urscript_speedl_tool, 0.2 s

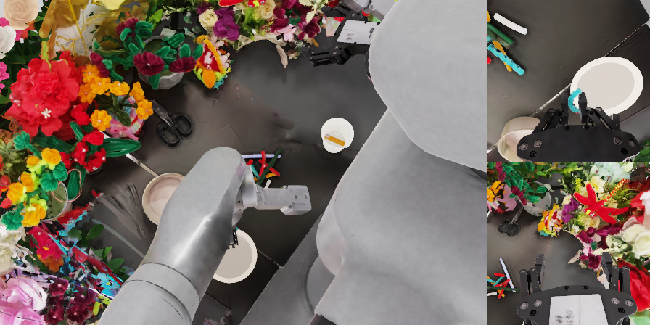R 121 1020 514, -73 56 39, 46 -3 89, 70. L -28 1212 243, 0 100 1, 17 1 -98, 12. Camera 1249, 0 96 28, 100 0 0

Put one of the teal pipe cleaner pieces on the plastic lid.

speedl(in_tool([0.000, 0.000, 0.000, 0.00, 0.00, 0.00]), a=5) # right
rq_move(0) # right
speedl(in_tool([-0.005, 0.017, 0.011, 0.00, 0.00, 0.00]), a=5) # left
rq_move(254) # left
